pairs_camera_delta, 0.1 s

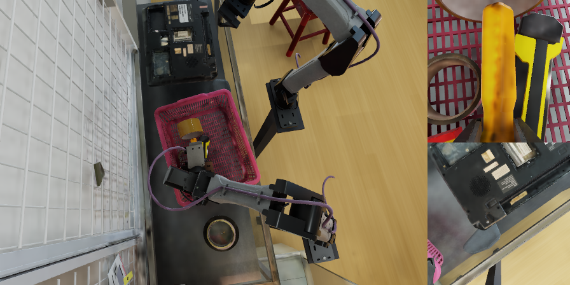R 43 -383 749, -43 3 90, 46 -86 25, 89. L -60 67 897, -10 -35 93, 99 -17 4, 19. Camera 928, 0 -27 -96

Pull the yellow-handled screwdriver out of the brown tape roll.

R: position x=+0 y=+0 z=+0 rotation rx=-0.1 ry=+0.0 rz=-0.1 grip=+1 | L: position x=-1 y=+1 z=+0 rotation rx=+0.0 ry=-0.1 rz=-0.1 grip=-19
